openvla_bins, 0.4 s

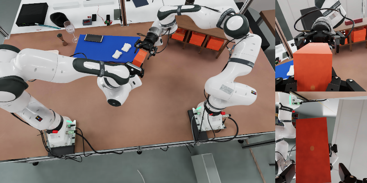R 24 -227 989, -42 82 -39, 90 44 -4, 88. L 1 -180 995, 34 -68 65, 89 45 1, 51. Camera 1136, -2 -43 -90

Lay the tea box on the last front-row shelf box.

128 127 133 149 137 127 255 128 128 128 128 128 128 32
